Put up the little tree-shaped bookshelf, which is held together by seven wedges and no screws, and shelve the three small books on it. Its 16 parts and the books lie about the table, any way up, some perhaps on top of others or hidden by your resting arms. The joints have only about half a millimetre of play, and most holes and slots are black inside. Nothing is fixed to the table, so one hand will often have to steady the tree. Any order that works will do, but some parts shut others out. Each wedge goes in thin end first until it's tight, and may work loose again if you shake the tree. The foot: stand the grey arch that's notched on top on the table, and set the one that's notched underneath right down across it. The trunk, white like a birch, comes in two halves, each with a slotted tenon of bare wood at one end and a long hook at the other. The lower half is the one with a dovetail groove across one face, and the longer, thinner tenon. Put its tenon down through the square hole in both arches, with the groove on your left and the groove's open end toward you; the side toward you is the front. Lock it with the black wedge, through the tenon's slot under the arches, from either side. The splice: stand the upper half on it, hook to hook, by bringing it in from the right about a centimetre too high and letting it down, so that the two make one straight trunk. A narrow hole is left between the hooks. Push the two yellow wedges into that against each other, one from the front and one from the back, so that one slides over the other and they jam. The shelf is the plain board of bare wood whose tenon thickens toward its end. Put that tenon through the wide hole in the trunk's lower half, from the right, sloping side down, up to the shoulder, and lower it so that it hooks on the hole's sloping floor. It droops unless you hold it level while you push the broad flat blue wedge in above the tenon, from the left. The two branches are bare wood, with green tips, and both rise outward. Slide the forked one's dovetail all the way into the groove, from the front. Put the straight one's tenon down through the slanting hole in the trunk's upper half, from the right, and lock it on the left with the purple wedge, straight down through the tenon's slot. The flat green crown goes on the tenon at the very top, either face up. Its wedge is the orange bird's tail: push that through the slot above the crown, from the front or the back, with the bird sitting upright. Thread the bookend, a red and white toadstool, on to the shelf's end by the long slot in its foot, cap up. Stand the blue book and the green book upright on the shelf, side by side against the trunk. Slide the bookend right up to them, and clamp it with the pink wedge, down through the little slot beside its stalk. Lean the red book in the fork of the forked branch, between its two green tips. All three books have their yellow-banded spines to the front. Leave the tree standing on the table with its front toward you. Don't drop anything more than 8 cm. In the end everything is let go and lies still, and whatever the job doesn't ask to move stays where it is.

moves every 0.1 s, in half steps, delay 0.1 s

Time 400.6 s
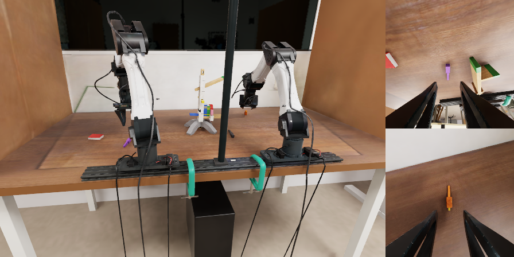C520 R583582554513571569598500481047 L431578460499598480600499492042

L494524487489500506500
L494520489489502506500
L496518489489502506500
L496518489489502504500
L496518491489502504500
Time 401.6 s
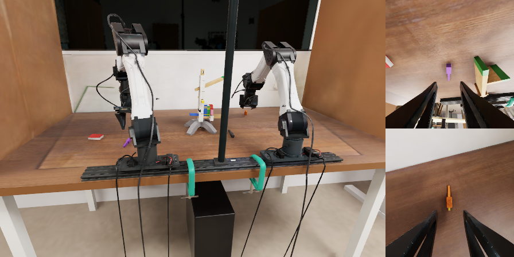C520 R583582554513571569598500481047 L431582458496597474600502492042

hold
hold
R501516515502496498500 L499520494510500500500
R501528527502494498500 L498536487516502501500
R501532527502494498500 L500528478515502499500
R500518533502496498500 L499514485511504498500
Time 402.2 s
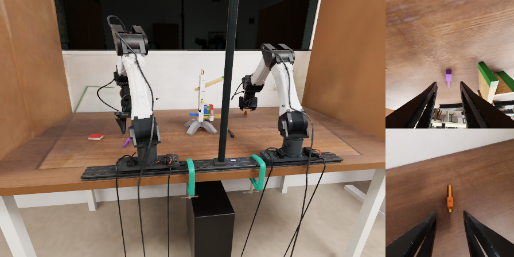C520 R583587554513571569598499483047 L431588457494597477600504492042

R504494542508496500500 L495508495511502498500
R506484544511498498500 L496510497507504497500
R507482536508498500500 L496504497505502497500
R508486530506500499500 L496504499
R508484530506500499500 L496508497
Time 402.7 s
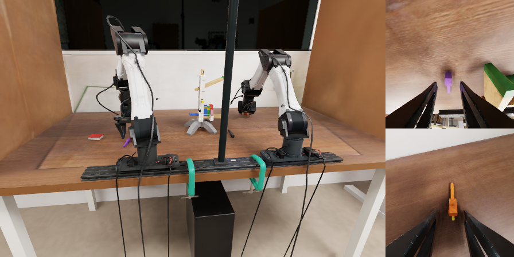C520 R583592558512571569599499484047 L430592455493598480600505491042

R508486532506500499500 L497512495
R506486530506500499500 L499510496
R507486526 L499510496
R508488524 L499510494
R508488522 L499508496
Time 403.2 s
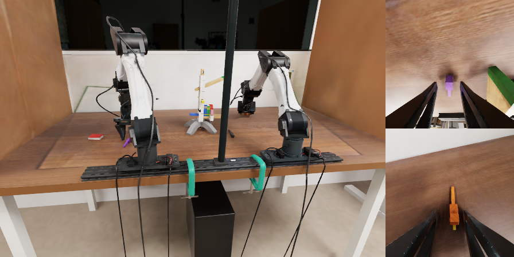C520 R583593560512571570599500484047 L430594455493598481599506491042

R509488518 L499504496
R507488516
R508488514
R508488514
R508488514
R506488511
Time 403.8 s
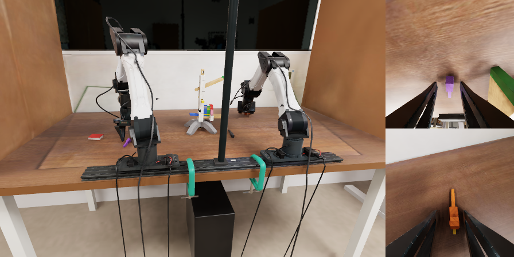C520 R583593561512570570599500484047 L430594455493598481599505491042

R502490509
R501492506
R500496502
hold
hold
